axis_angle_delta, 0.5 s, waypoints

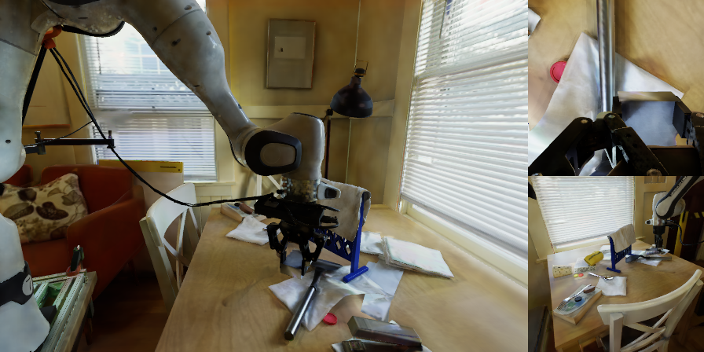R 561 -53 96, -5 0 -100, -64 76 3, 49. Camera 286 -528 430, 38 90 -21, 92 -39 1

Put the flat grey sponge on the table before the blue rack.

position: -12.9 14.4 -2.7; rotation: 0.07 -0.22 0.97 12.6; gripper: 0.9
